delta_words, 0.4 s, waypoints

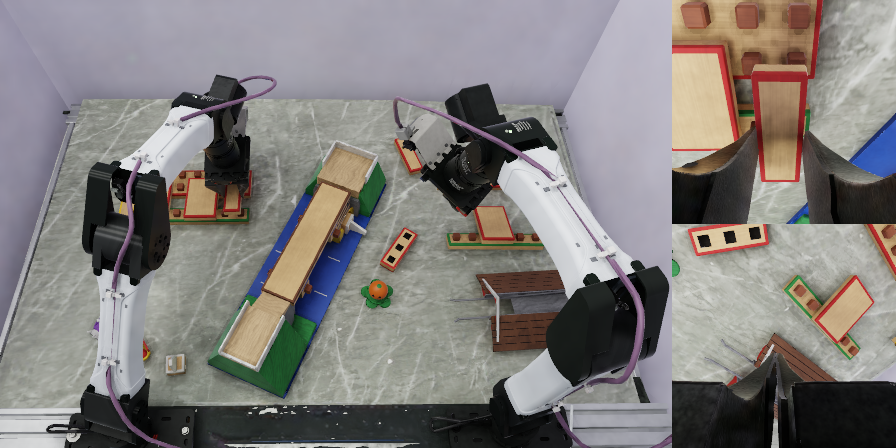R 223 772 518, -15 92 36, 65 -18 73, 0. L -177 912 638, 4 97 25, 100 -5 2, 31. Camera 974, 3 85 52, 100 -3 0

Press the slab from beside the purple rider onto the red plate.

R right 0 tipaway 0 L right 7 down 4 away 6 tipaway 1 ccw 1 tipleft 2 close 31
